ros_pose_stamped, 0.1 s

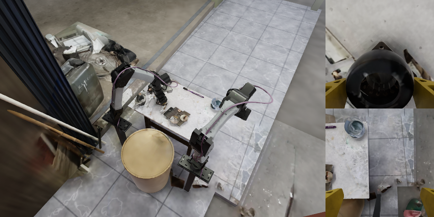R 274 -354 320, 47 0 -88, -1 -100 -1, 94. L 324 148 38, 17 -10 -98, -50 -87 0, 72. Camera -443 -361 1172, 50 32 -81, 54 -84 0
right_pose: {position: {x: 0.2740, y: -0.3542, z: 0.3200}, orientation: {x: -0.971, y: 0.005, z: -0.240, w: 0.002}}
right_gripper: {position: 0.0944}
left_pose: {position: {x: 0.3242, y: 0.1482, z: 0.0376}, orientation: {x: 0.961, y: -0.257, z: 0.098, w: 0.027}}
left_gripper: {position: 0.0723}

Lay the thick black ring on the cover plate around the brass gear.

left_pose: {position: {x: 0.3236, y: 0.1483, z: 0.0649}, orientation: {x: 0.961, y: -0.257, z: 0.096, w: 0.027}}
left_gripper: {position: 0.0587}
